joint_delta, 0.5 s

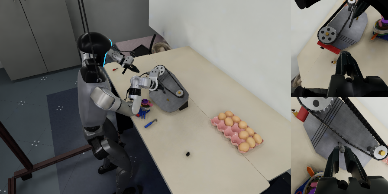R joints -58 -1 26 -13 -59 92 65, 354 2 114, 68 35 -65, 64 -72 28, 11. L joints -22 111 -33 -35 -60 0 0, 278 168 139, 70 -47 -54, -71 -55 -44, 0. Camera -68 -805 863, 28 68 -67, 93 -38 0

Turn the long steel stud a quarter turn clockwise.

R500513509509375501603489
